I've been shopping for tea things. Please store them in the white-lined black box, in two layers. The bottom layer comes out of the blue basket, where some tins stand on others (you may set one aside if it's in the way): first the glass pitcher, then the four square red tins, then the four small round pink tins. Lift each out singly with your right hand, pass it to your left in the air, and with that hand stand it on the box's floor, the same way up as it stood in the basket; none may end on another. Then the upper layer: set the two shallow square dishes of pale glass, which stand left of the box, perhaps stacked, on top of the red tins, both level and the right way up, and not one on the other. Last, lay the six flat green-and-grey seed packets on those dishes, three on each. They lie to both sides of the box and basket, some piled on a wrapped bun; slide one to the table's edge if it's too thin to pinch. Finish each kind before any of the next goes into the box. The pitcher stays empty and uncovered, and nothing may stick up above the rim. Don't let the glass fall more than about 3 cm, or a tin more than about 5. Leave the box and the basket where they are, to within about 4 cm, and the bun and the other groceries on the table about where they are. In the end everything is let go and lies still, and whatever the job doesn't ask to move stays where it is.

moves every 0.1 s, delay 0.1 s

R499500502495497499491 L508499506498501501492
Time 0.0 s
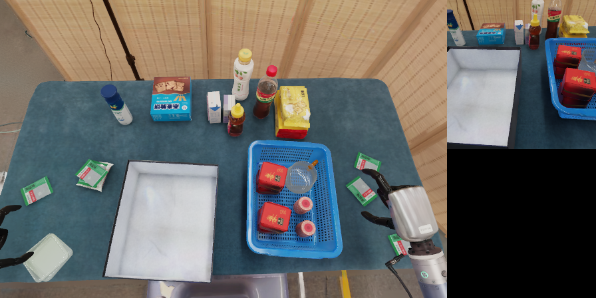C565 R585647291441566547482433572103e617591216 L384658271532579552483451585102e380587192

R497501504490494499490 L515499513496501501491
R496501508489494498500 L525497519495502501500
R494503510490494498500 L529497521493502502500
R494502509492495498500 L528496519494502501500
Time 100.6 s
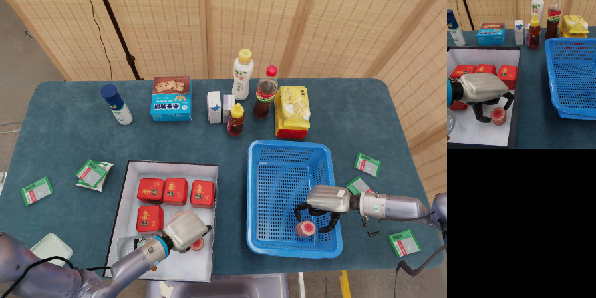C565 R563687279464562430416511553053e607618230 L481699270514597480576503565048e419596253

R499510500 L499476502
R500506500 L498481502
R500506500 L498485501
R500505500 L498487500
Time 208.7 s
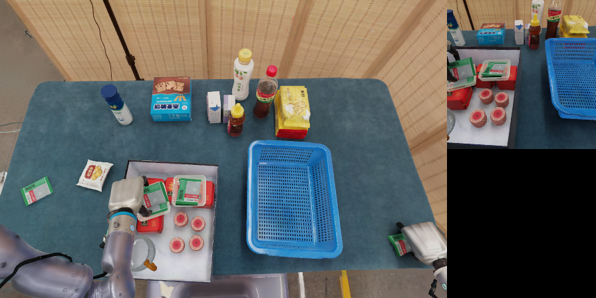C565 R641704269500600499473501596047e615606214 L448684296525597505481500598068e423587255

R503500500500500499484 L499489500499500501505
R502499501501500499484 L496477500499499503500
R501499501501501500484 L484474505499497504500
R502498501501501500487 L473480506499497505500
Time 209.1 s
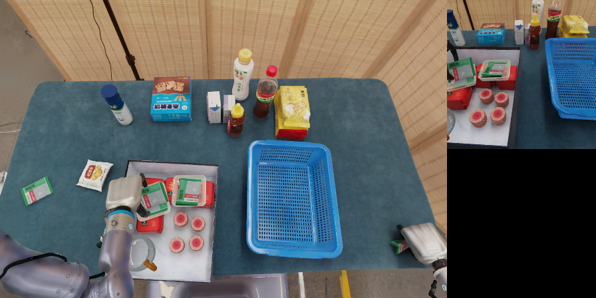C565 R642704269500600499473501596017e615607214 L445678296522598503480501598069e423581254

R501499500500500500490 L466482506499496506500
R501499500500500500494 L479490503499498504500
L478494503499498502500
L471497503498498503500
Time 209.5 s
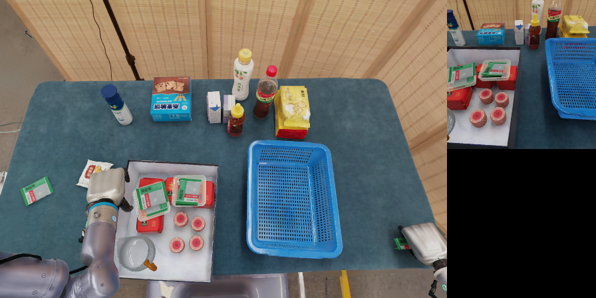C565 R642704269500600499474501597003e615607214 L436673297516599503477501597069e420574252

L460495505499497504500
L473497504
L472499504500498503500
L468500504499498503500
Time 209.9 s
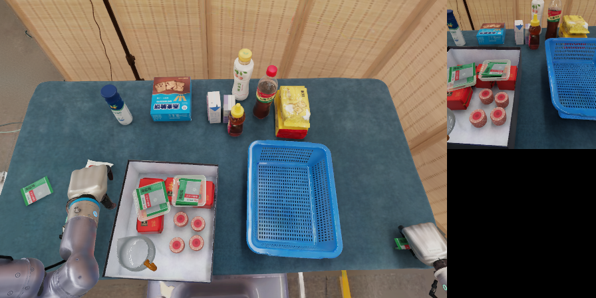C565 R642704269500600499474501596003e615607214 L425672299512599502475502597069e414570248

L461500505499497503500
L473500503
L473501503499499503500
L468503504499499503500
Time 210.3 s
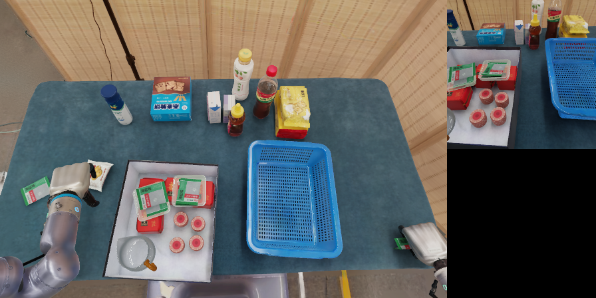C565 R642704269500600499474501596003e615607214 L412672301508600500473502596069e410568245

L460503505499497503500
L472502502499498502500
R500496500 L473502503499499502500
R500492500 L468504504499499503500
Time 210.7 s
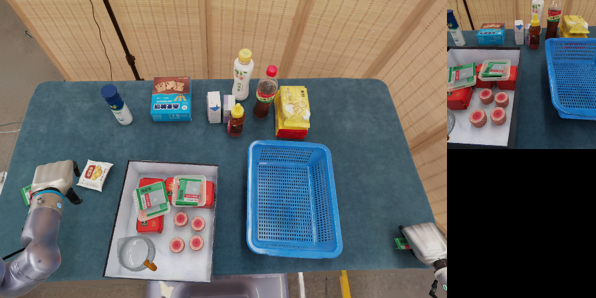C565 R642704269500600499474501596003e615606214 L401673302505600499471502596069e407568242

R499490500 L460505504499497504500
R499493500 L473504502
R500491501 L475506502499499502500
R500487501 L469508503499499502500
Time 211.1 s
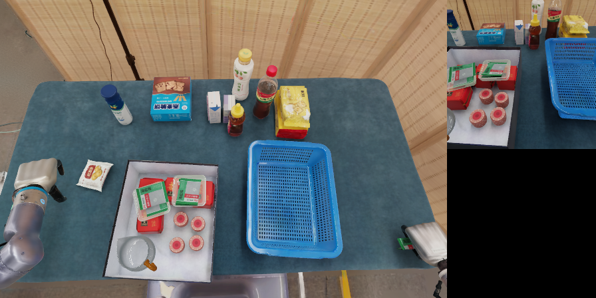C565 R642700269500600499474501596003e616602214 L389675304501600498470502595070e404570241

R500485501 L462508503499497503500
R500490501 L474506501499498502500
R498488501 L476508502499499502500
R496484502 L470511503499499503500
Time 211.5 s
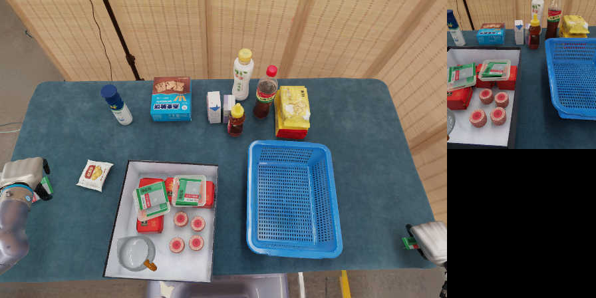C565 R642695269500600499474501596003e617597214 L377677305498600497468502595070e401573239

R496480503500499500500 L464512503499498504500
R498487502 L475509501499498502500
R499495501 L477512501498498502500
R498500500 L472515502498498503500
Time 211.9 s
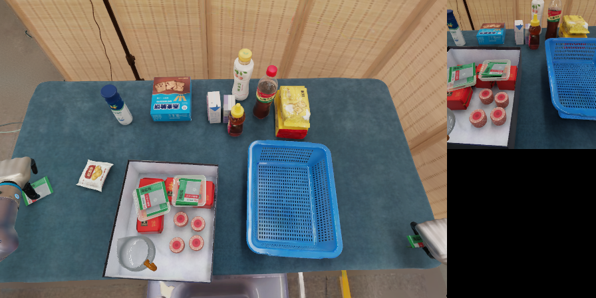C565 R641689269500600499473501596003e617591215 L365681307494600496465502594070e399580239

L470516502498498504500
L476517501498498504500
L483516500499498503500
L487514499499498502500
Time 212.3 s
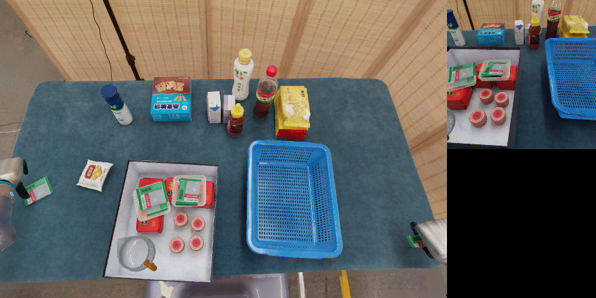C565 R641689269500600499473501596003e617591215 L355687308489599494463502593070e399588240

L489512499499498502500
L494507500
L497507499
L497507499499499501500
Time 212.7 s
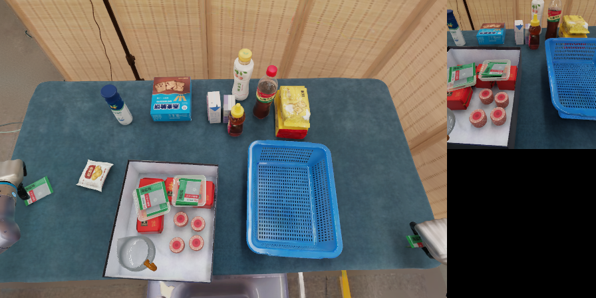C565 R641689269500600499473501596003e617591215 L352691308487599493462502592070e400593241

L498509498
L499509500499500501500
L498508500
L498508499500499501500
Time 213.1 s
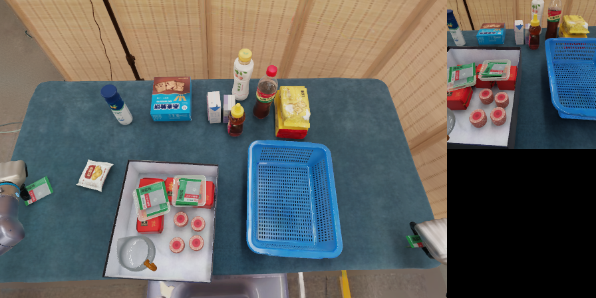C565 R641689269500600499473501596003e617591215 L351693308485599492461502592070e401596241

L498506498
L499502499
L498500499
hold
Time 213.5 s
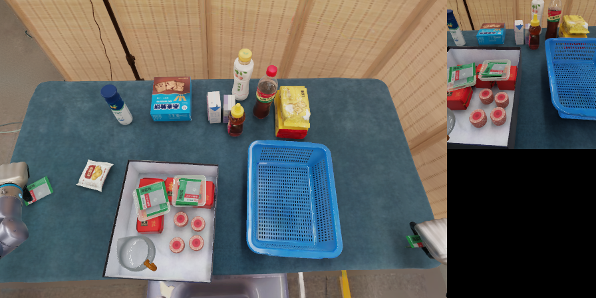C565 R641689269500600499473501596003e617590215 L351695308485599492461502592070e401598242

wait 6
R492488501500498500500 L500506501500500500507
R484475503500496500500 L500513501500500500507
R489480504 L502512499499500500505
R485485505501496500500 L502510499
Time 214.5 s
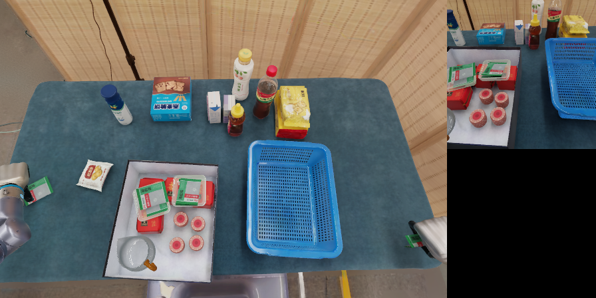C565 R637683270500600499469501595003e617583216 L351698308484598491460502592072e402602241

R475485506500494500500 L501507500
R469481509501493500500 L501509499
R482488506500496500500 L501507499
R481490506500496500500 L501505500
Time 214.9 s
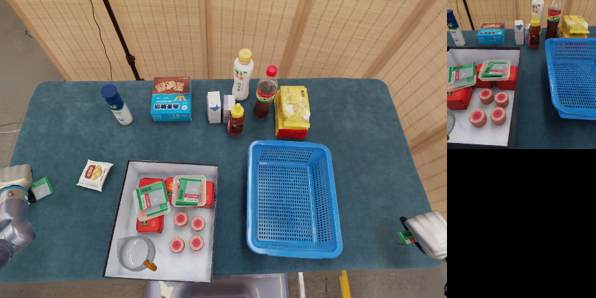C565 R628678272500600499462501593003e615577217 L351701308484598491460502592073e403605241

R474488507500494500500 L501505500
R467486509500493501500 L501506500
R481491506500496500500 L501505500
R480492506501495500500 L501504500
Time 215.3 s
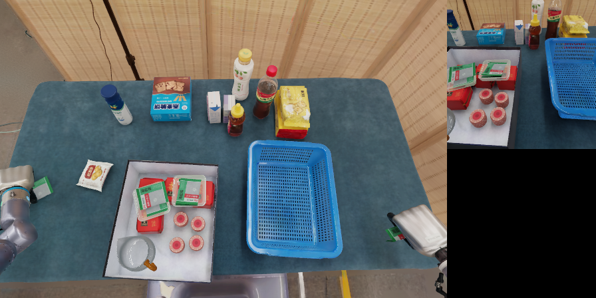C565 R616673275500600499455501589003e613571219 L351703308484598491460502592073e403607241

R473491507500493500500 L501504500
R465489510500492500500 L502505499
R480493507501495500500 L502503499
R480494506500496501500 L501502500
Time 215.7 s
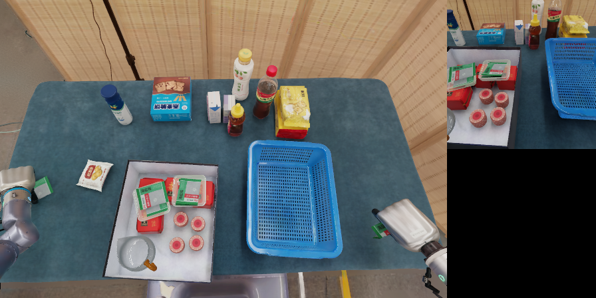C565 R605670277500600499447501585003e612567221 L351704308484598491460501592073e404608241

R473492507500494500500
R465490510501492500500 L502502499
R480494506500495500500 L502502499
R479495506500496500500 L502501499
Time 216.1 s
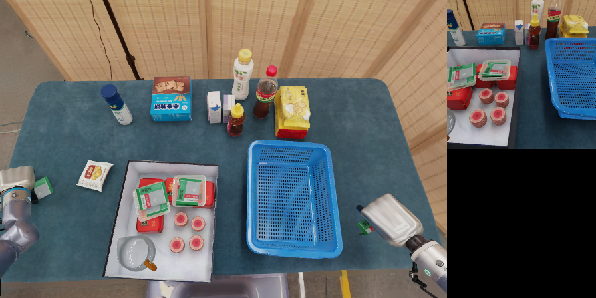C565 R596668279501600499440501580003e610565222 L350704308484598492460501592073e404608240

R472493507500494500500 L502501499
R464491510500492501500 L501501500
R480495507500495500500
R479495506500495500500
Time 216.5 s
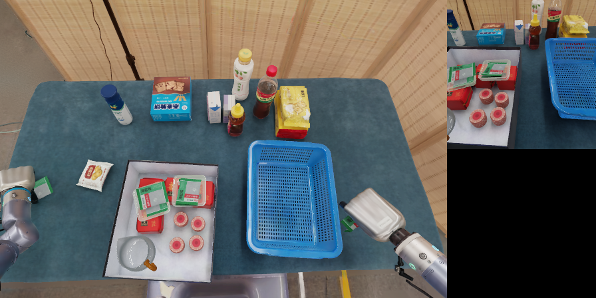C565 R585665282501600499433501575003e608562224 L351704308484598492460501592073e404608240

R473495507500494500500
R464492510501492501500
R479496506500495500500
R479496506500495500500
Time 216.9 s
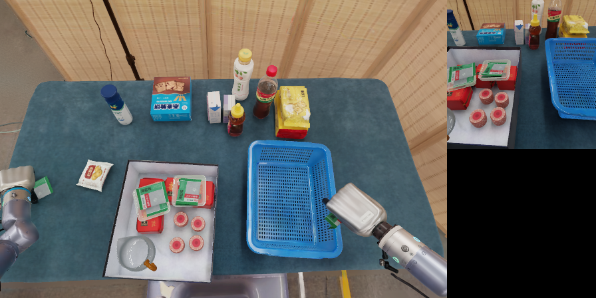C565 R573663285501600499426501567003e607561227 L350704308484598491460502592073e404608240

R473496508500494500500
R464494510501492501500
R478497506500496500500
R477497506500496500500
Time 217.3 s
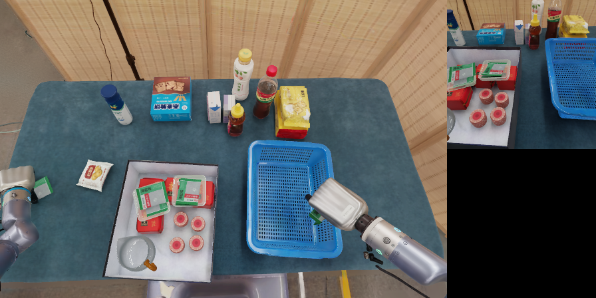C565 R562661287501600500421501561003e605560231 L350704308484598491460502592073e404608240

R471497508499494500500
R462495509500492501500
R477497505500495501500
R476498505499495501500
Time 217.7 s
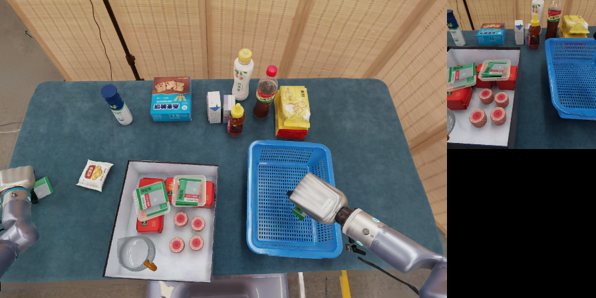C565 R552660290502600500416501555003e603561234 L350704308484598491460502592073e404608240

R471498508500493500500
R463496510501492501500
R478498506500495500500
R477499506499495500500
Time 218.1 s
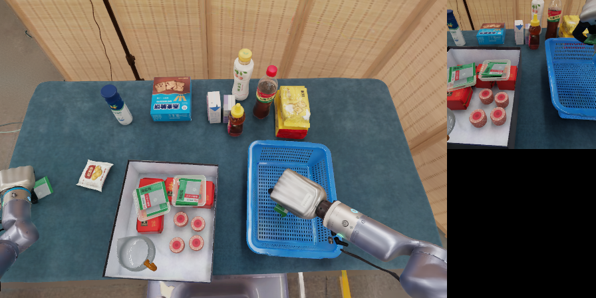C565 R540659292501600500411501546003e601562240 L350704308484598491460502592073e404608240

R471500508500494500500
R463498509500492501500
R478499505500495501500
R478499506500495500500
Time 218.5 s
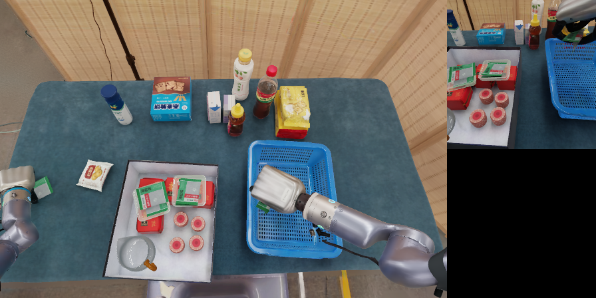C565 R529659295501600500407501538003e597564246 L350704308484598491460502592073e404608240

R470501508500494500500
R462499510500492501500
R477500505500495501500
R478501506501495500500
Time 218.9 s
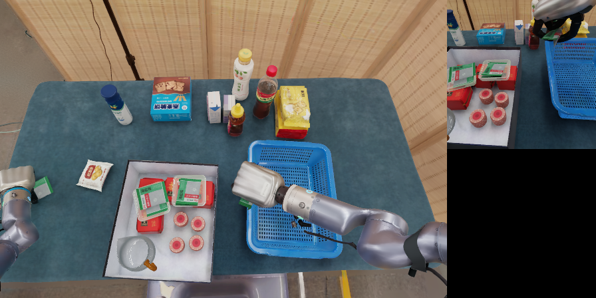C565 R519659297501600500405501530003e593566252 L350704308484598491460502592073e404608240

R470503508500493500500
R463502509500492500500
R477501505500495500500
R477503504499495501500
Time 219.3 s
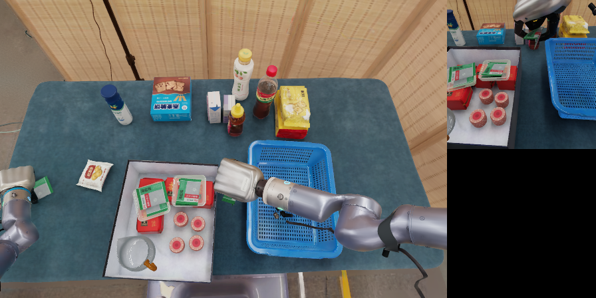C565 R506660300501600500402501521003e587570258 L350704308484598491460502592073e404608240

R471506508500493500500
R464506509501491500500
R477503505501494500500
R478506506502494499500
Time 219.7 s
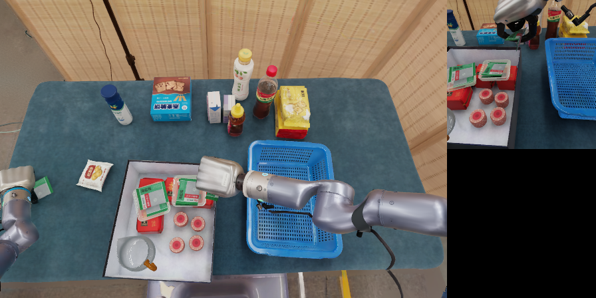C565 R496662302501600500401501512003e580575264 L350704308484598491460502592073e404608240

R472511508500494500500
R469512507501492500500
R471516506502492500500
R472519506501493500500
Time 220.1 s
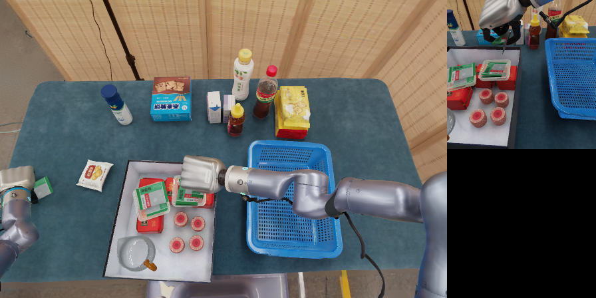C565 R486666305501600500400501505003e572578268 L350704308484598491460502592073e404608240

R483513503500496500500
R489513502501497500500
R491517503500498500500
R493514500
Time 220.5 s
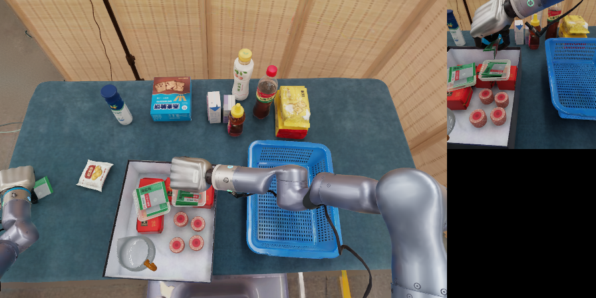C565 R479674307501600500400501499003e564583271 L350704308484598491460502592073e404608240

R495511500
R497512500
R499512500
R500509500
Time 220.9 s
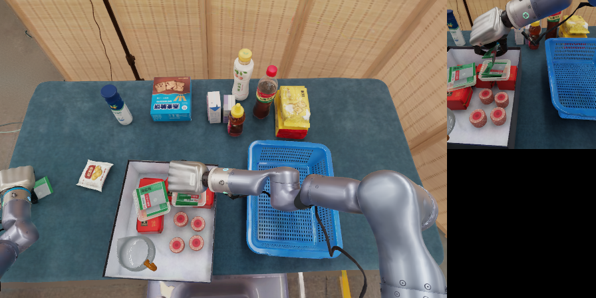C565 R478678306501600500400501498003e561587271 L350704308484598491460502592073e404608240

R500508501
R501508501
R501506500
R500506500
